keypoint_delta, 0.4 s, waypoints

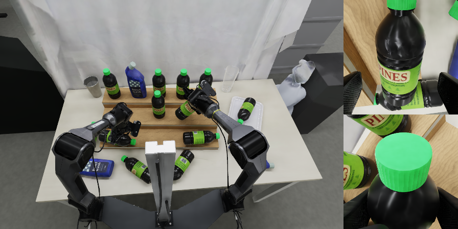R 116 754 576, 8 83 55, 62 39 -68, 65. L -261 851 456, -32 94 9, -23 1 -97, 85. Camera 976, 0 83 56, 100 0 0

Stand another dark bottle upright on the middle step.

R466501494521478511514445575 L500500500499500496501500505
